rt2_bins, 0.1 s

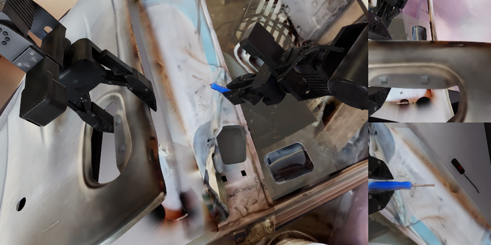R 475 -180 184, 33 45 -83, 76 -65 -5, 17. L 379 37 361, -31 -50 -81, -21 86 -46, 71. Camera 156 -4 889, 35 -7 -94, -19 -98 0

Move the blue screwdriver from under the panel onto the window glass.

0 124 116 127 126 129 136 255 128 128 128 128 128 128 184
